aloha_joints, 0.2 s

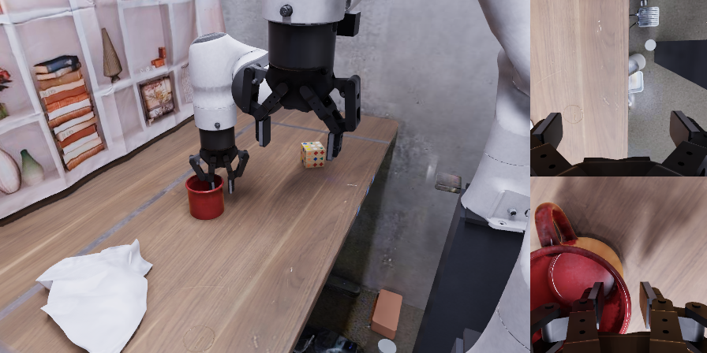R joints 16 35 10 -103 -8 137 40, 586 29 65, -2 0 -100, -81 -58 1, 29. L joints 0 -42 0 -153 -1 112 46, 329 245 308, 1 -2 -100, -100 1 -1, 85. Camera 178 663 516, 37 -79 -49, -91 -42 0
[-0.004, -0.725, 0.000, -2.677, -0.020, 1.959, 0.797, 1.00, 0.279, 0.612, 0.180, -1.802, -0.142, 2.386, 0.695, 0.35]

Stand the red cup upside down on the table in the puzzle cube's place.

[-0.004, -0.725, 0.000, -2.677, -0.020, 1.959, 0.797, 1.00, 0.291, 0.608, 0.168, -1.813, -0.144, 2.404, 0.715, 0.00]
